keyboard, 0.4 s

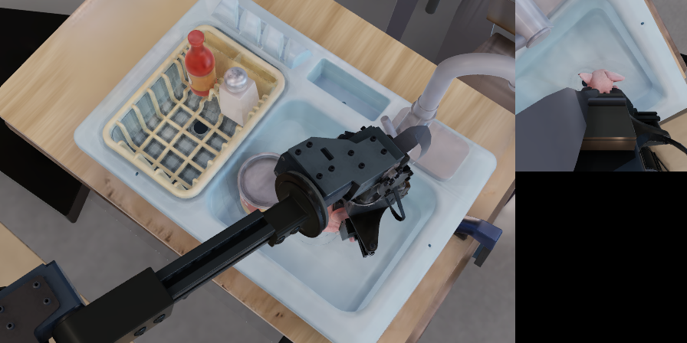R 90 622 182, 1 100 -1, 26 -1 -97, 19. Camera 738, 0 94 34, 100 0 0

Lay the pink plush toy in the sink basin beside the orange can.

> d15 f24 s4 x19
